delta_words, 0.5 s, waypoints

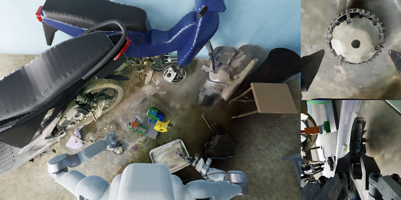R 267 1495 209, -73 42 53, 34 91 -25, 15. L -268 1489 264, 0 100 0, 99 0 16, 90. Camera 1557, 1 90 44, 100 -1 0

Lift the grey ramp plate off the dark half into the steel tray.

R right 1 down 2 away 2 tipaway 0 close 15 L right 1 down 2 away 1 ccw 2 open 1
